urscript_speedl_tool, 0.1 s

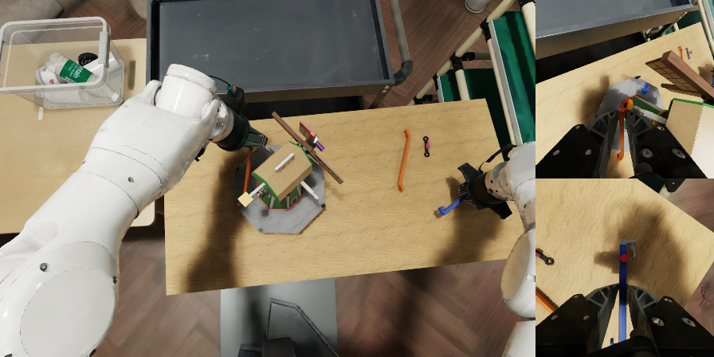R 508 795 143, 9 100 0, 54 -5 -84, 11. L -39 668 245, 38 92 8, 87 -33 -37, 7. Camera 861, 0 97 24, 100 0 0

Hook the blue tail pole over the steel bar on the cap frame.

speedl(in_tool([-0.128, -0.075, -0.018, 0.20, -0.44, 0.46]), a=5) # right
rq_move(255) # right
speedl(in_tool([0.000, 0.000, 0.000, 0.00, 0.00, 0.00]), a=5) # left
rq_move(255) # left
